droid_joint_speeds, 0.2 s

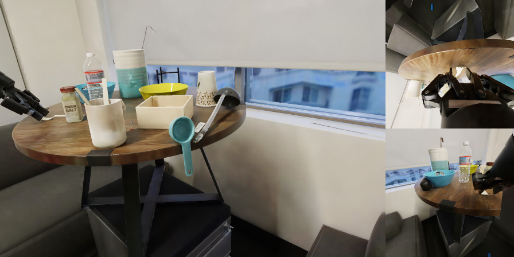R joints -31 -75 84 -148 39 127 61, 374 216 20, 48 -48 -74, 69 72 -1, 47. Camera 62 -610 226, 76 55 -36, 57 -82 -5

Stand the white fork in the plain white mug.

[0.01, 0.05, -0.01, -0.01, -0.03, 0.03, 0.05, 0.93]
